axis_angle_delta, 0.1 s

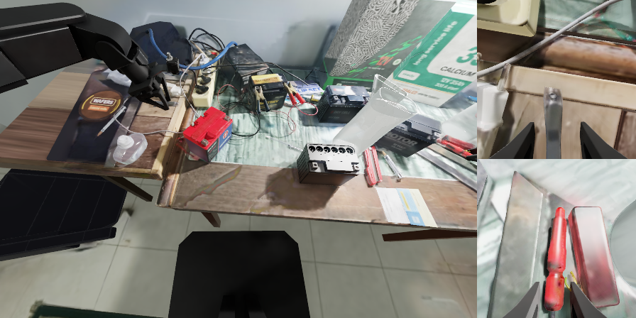R 447 -657 17, 41 46 -79, 78 -62 5, 22. L 607 233 48, 2 -31 -95, -100 -7 0, 34. Base. Camera 217 26 399, 49 -3 -87, -1 -100 2

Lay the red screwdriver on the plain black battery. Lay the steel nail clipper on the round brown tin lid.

right position: 0.0 0.0 0.0; gripper: 2.3
left position: 0.2 0.2 0.0; rotation: 0.19 -0.01 0.98 0.3; gripper: 3.5
